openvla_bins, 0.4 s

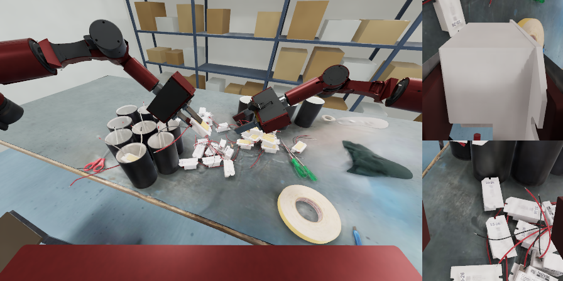R 95 -59 504, -82 39 41, 1 -71 70, 62. L -53 -63 495, 70 61 38, 69 -44 -57, 27. Base. Head 0 42. Camera 548, 1 -74 -67

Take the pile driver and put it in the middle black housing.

210 124 161 147 133 53 173 79 126 133 145 115 179 0 128 128 128 128 128
